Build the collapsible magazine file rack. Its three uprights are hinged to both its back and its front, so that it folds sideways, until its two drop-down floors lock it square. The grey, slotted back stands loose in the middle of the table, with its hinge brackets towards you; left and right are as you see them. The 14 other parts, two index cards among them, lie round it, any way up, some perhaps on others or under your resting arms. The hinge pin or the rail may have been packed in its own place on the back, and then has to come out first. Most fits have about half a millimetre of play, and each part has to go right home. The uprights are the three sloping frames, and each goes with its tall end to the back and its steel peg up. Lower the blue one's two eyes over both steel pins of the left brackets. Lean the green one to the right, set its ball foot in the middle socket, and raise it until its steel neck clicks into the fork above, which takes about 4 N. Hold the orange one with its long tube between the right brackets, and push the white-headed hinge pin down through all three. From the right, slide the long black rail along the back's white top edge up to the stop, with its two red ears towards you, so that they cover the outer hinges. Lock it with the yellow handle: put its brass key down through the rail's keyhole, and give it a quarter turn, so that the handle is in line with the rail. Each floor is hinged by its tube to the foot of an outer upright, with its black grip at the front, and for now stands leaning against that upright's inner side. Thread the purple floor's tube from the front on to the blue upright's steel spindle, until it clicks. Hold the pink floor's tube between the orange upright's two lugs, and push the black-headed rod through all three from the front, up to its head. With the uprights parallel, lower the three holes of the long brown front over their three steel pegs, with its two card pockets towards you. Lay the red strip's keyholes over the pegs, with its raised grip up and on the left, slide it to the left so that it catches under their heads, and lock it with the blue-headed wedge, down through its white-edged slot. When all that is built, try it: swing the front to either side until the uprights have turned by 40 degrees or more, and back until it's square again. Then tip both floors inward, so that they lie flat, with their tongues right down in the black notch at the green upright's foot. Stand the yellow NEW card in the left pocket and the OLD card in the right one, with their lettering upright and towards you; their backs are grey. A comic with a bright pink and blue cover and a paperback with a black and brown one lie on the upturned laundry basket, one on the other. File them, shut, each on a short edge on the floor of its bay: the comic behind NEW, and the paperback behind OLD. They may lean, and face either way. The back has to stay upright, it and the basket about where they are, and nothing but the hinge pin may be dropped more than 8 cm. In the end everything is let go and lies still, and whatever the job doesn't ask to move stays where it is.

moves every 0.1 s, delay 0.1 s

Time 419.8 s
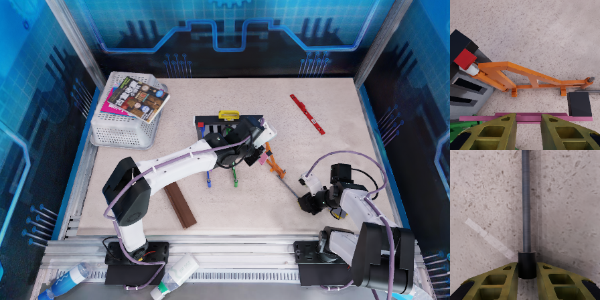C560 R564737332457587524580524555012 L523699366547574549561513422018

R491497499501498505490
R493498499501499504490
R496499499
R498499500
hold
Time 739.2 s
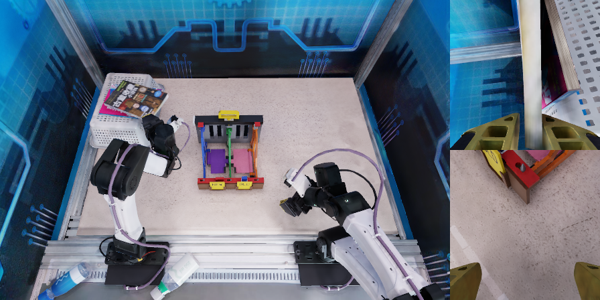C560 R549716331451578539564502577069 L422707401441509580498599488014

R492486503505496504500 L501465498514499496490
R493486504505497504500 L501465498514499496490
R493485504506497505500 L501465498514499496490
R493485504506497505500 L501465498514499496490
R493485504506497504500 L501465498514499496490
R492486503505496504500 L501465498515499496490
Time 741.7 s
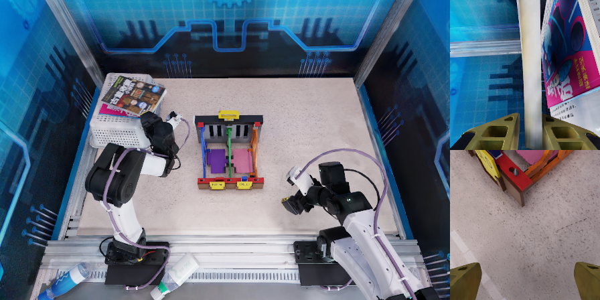C560 R551715334448574542566504575069 L423699399441506580505600495014

R494476519517488516500 L515479493506506479490
R493476518518488516500 L519475489505507476490
R491479513516489513500 L518479493504507480490
R493480512515489513500 L521476493504507480490
R495481511515490513500 L524475493502507480490
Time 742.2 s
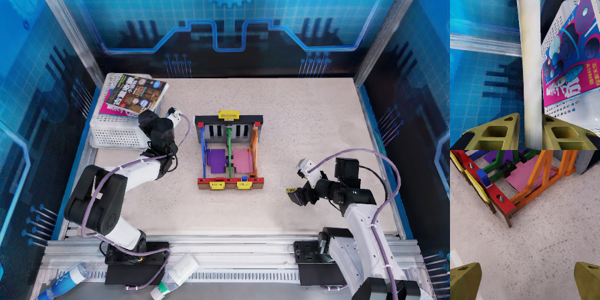C560 R553711340435560547561505579069 L428690393447517583527596498014

R496484510513492512500 L522478495502506483490
R496482511515491512500 L524471493503507481490
R497482511515491513500 L525469492503506479490
R498483509514492511500 L521475494502505483490
R498482508514492511500 L525472492502506482490
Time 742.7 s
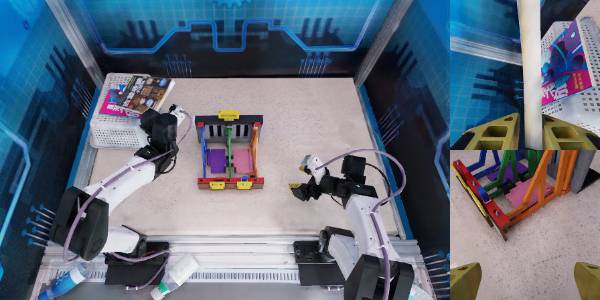C560 R555710345428550548558507581069 L436681387457526587545589495014

R497481508515492511500 L526472490501506481490
R497482507514493510500 L522476492501505484490
R496483504512494508500 L526472491501505482490
R495485501510494506500 L527471488501505480490
R495487500508495505500 L523476492501504483490
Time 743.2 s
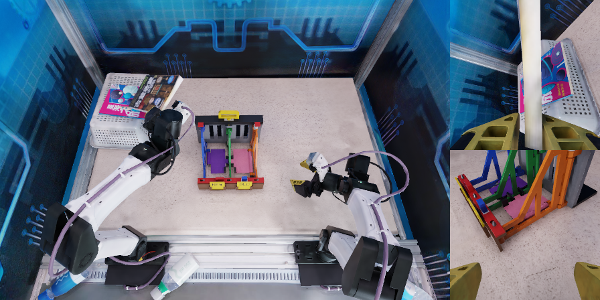C560 R556708346424543548556505583069 L444674382467534588557582490014

R496489500507496504500 L525473489500505482490
R496489500507496504500 L526472488499505481490
R497489500507496504500 L522476491499503484490
R497489500507497504500 L526473489499504482490
R497489500506497504500 L527473487498504482490
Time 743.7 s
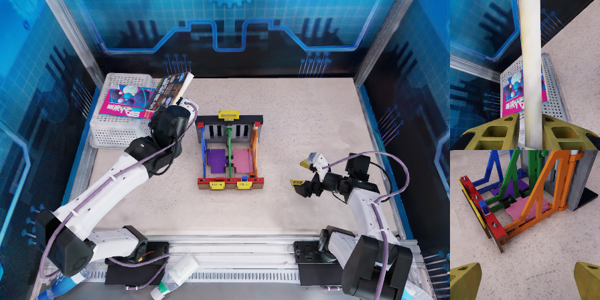C560 R556708346423542548555505583069 L453667377479542588569570483014

R496489500506497504500 L522477490499503485490
R496489500506497504500 L526476489498504483490
R496489500506497504500 L528478488496504483490
R496489500506497504500 L524481491497503486490
R496489500506497504500 L529480491496504484490
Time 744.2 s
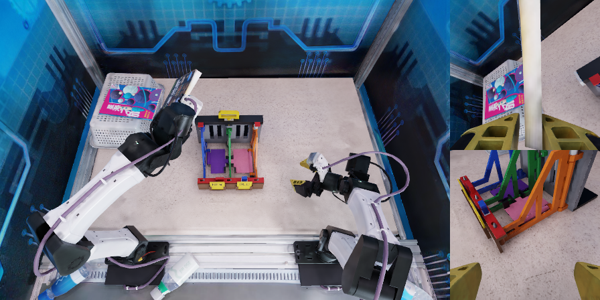C560 R556708347423541548555504584069 L462657369493547588579556476014

R497491500505497503500 L532484490493504484490
R498493499504498502500 L528489493494503487490
R499495499503499501500 L533487490493504485490
R499497499 L534487488491503484490
R500497500 L530489492492503487490
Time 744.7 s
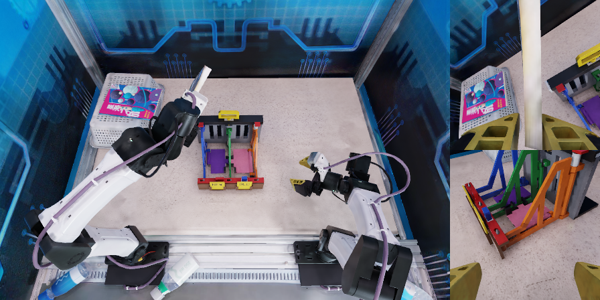C560 R555706347421538548553503585069 L470650363505554584585541468014

L533489489490503484490
L534491486488503483490
L531493490489502486490
L530496491490502487490
L526501493489501489490
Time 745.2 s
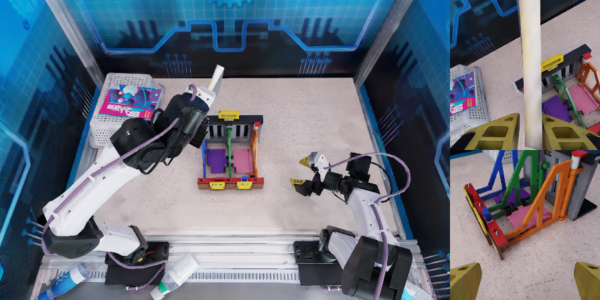C560 R555705347421537548553503585069 L479644356519560577589522460014

L527500492488501489490
L530498491488501488490
L535502488485499486490
L538506484481497485490
L539516486477493486490
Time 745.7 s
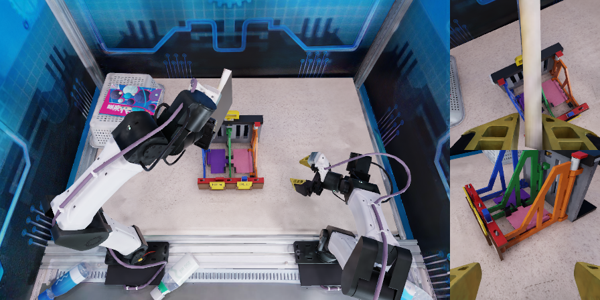C560 R555705347421537548553502585069 L487642350528568568591504458014

L537524488475489487490
L532535494477484490490
L527539498481481492490
L521531501487484494490
L518529503490486495490
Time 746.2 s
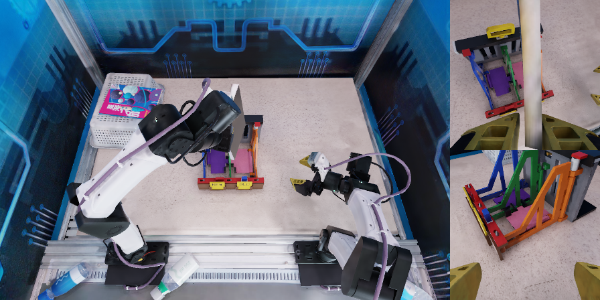C560 R555705347421537548553502585069 L496650346528579555596483477014

L517530503492488497490
L517531504493490498490
L518527505495491498490
L518519507497493497490
L518516508498494497490
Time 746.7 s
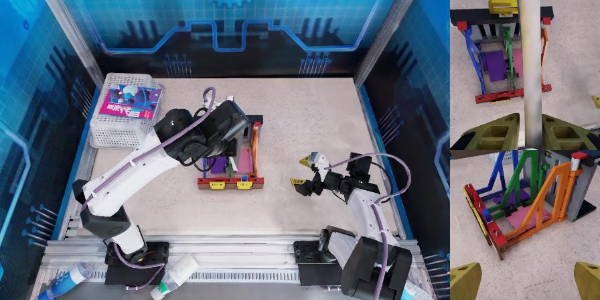C560 R555705347421537548553502585069 L497657345523583551597480488014

L517516508499495498490
L516519507498496500490
L515520506498496500490
L514518507499496500490
L514516507499497501490
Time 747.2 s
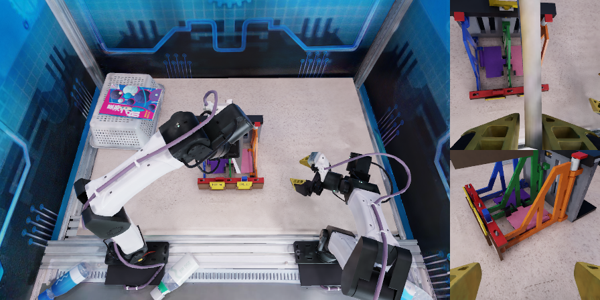C560 R555705347421537548553502585069 L499660344522584550597479493014

L513512508
L513510508
L512510509
L512510509
L512510509
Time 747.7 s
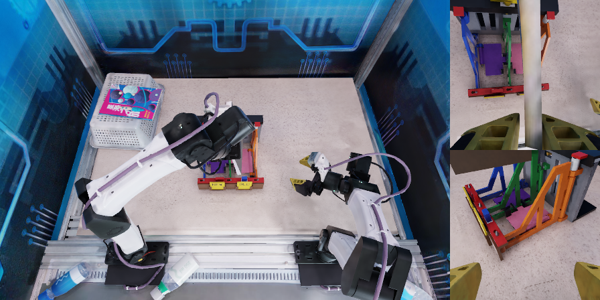C560 R555705347421537548553502585069 L499661344522584550597478494014

L512510509
L512510509
L511509508
L507505506
L503500503
L500497502
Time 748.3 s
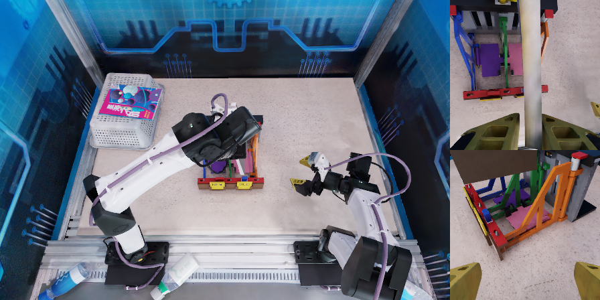C560 R555705347421537548553502585069 L502664346521585549598479494014

L499498502
L499498502
L499497501
L499498501
L499498501
L499498501
L499498501
L499498501
L499498501
L499498501
L499498501
L499498501
L499498501
L501503507
L503508514500501501490
L506513519
L507519522498502502490
L506525520497503503490
L506527516497503503490
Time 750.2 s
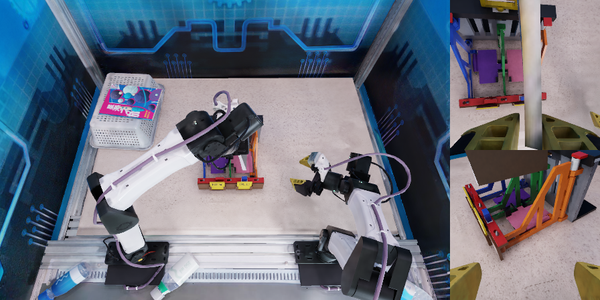C560 R555705347421537548553502585069 L504668352519584551598480496014

L506529511497504502490
L507529509497504501490
L505528507497503500490
L502526505498503499490
L501524503498503498490
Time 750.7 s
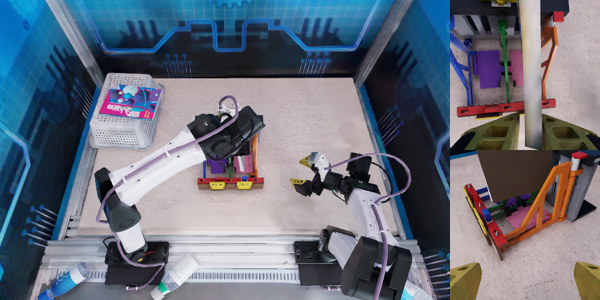C560 R555705347421537548553502585069 L505678355516586549599484495014

L499519501499503497490
L499509500500502496490
L499498500501502494490
L498493500501502494490
L497492500501502494490
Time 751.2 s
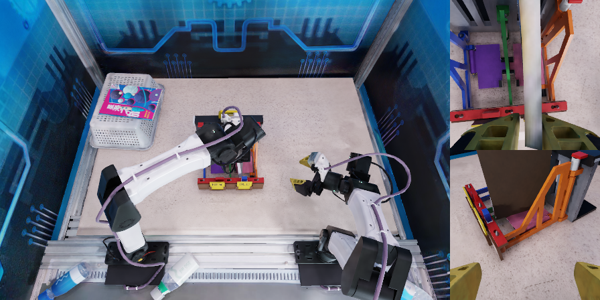C560 R555705347421537548553502585069 L505688356515587548599486495014

L495495499500502495490
L494498498500502496490
L494499498500502496490
L495497498500502496490
L496492498500502495490
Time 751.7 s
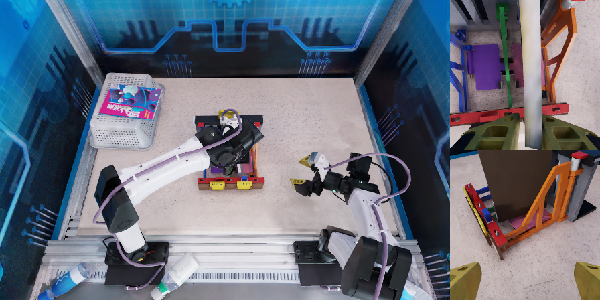C560 R555705347421537548553502585069 L505691356515587548599486495014

L496489499500502495490
L496488498500502495490
L495489498500503496490
L495490497499503496490
L495490497499502497490
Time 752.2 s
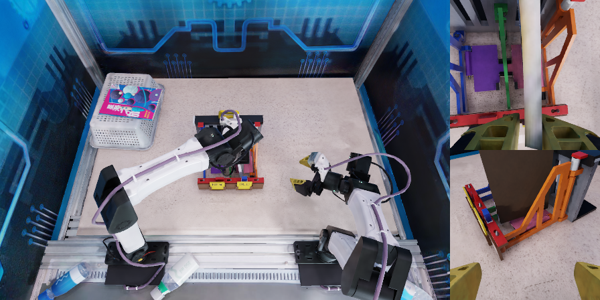C560 R555705347421537548553502585069 L505691356516586549599485495014

L495490497499502496490
L495489497499502497490
L495489497499502497490
L495489497499502496490
L495489497499502497490
L495489497499502497490
L495489497499502497490
L495489497499502497490
L495489497499502497490
L495490497500502497490
L496493497
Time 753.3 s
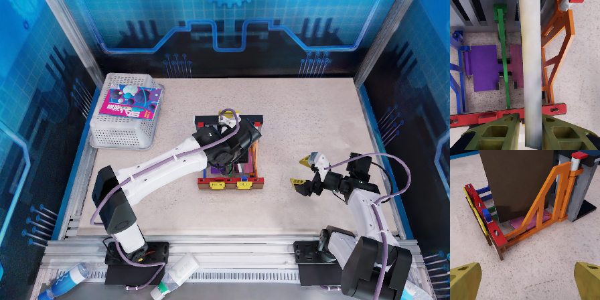C560 R555705347421537548553502585069 L504688356519585549598481494014

L498498497
L499504498
L499507498
L499506498
L499506498
L499506498
L499506499
L499506498
L497508498
L495510499499500500490
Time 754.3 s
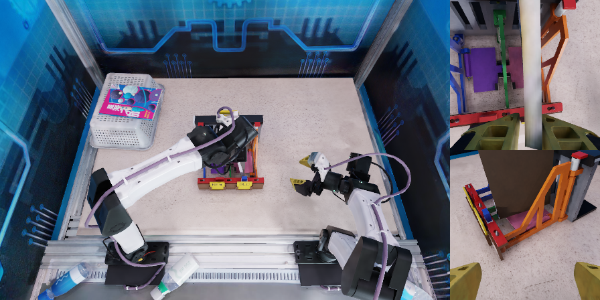C560 R555705347421537548553502585069 L504687356520585549598481493014

L494510499
L495508500500500497490
L497505501501500496490
L498504502502500495490
L500504502502500496490
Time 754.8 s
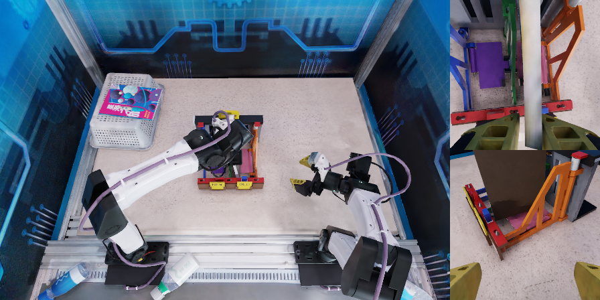C560 R555705347421537548553502585069 L500691355520585548598481494014

L502505503502500497490
L503505503
L503505503
L503505502
L502505502501501498490
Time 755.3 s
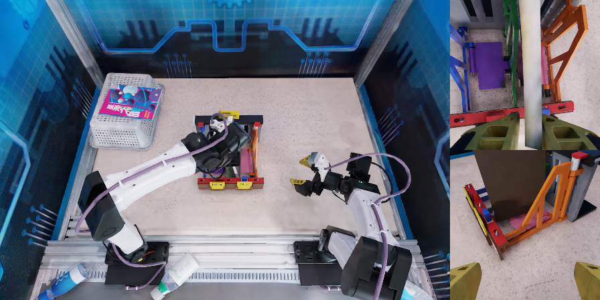C560 R555705347421537548553502585069 L500693355521585549598480494014

L502505502
L502505502
L502503502
L502502502
L502502502
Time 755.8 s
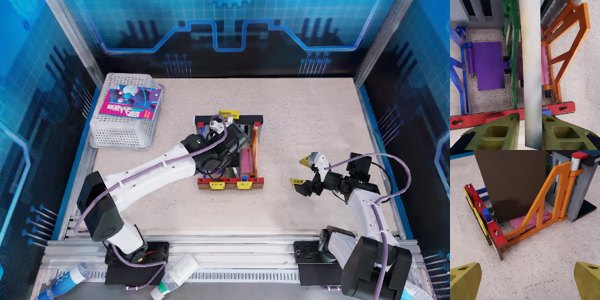C560 R555705347421537548553502585069 L500694355521585549598479493014

L502502501
L502502501
L502502501
L502502501
L502502501
L502502501
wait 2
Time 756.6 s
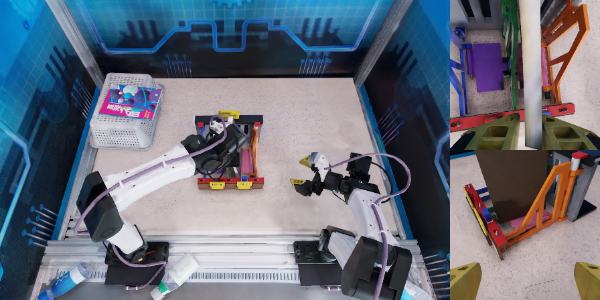C560 R555705347421537548553502585069 L500694355522584549597478493014

hold
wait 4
L500502500
L500503500
L500504500
L499505499
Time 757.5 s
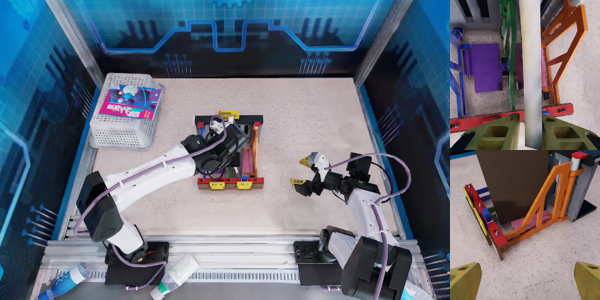C560 R555705347421537548553502585069 L500694356523584549597478493014

L499506499
L499507499
L499506499
L499506499
L498506498
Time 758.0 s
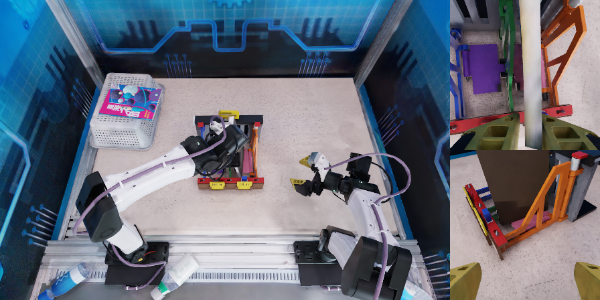C560 R555705347421537548553502585069 L501694356524583550597477493014

L498505498
L498505498
L498505498
L498505498
L498505498
L498505498
L498505498
L498505498
L498505498
L498505498
L500500500500500500490
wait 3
L500500500500500500514
L500500500500500500507
L500500500500500500505
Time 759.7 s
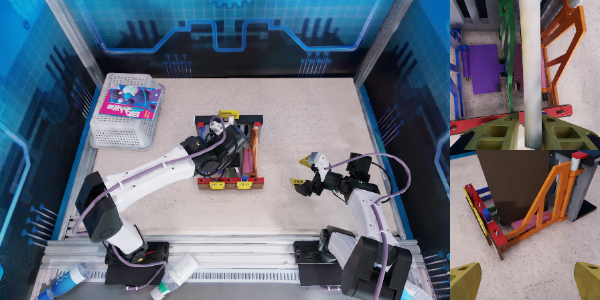C560 R555705347421537548553502585069 L501695356524583550597477493022

hold
hold
hold
hold
L500499500500500500508
L500499500500500500508
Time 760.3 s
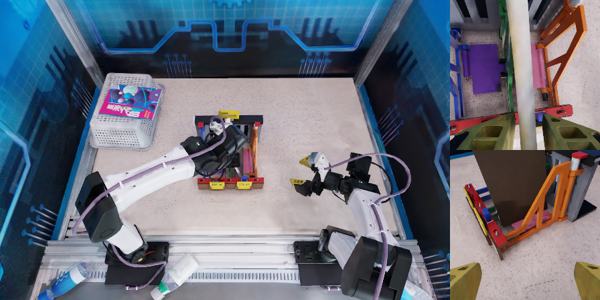C560 R555705347421537548553502585069 L501695356524583550597477493025

L500499500500500500505
hold
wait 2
L500499500500500500509
L500499500500500500509
L500499500500500500505
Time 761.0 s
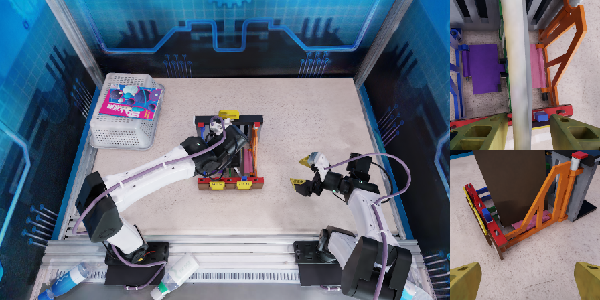C560 R555705347421537548553502585069 L501695356524583550597477493036

hold
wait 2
L500499500500500500506
L500499500500500500506
hold
hold
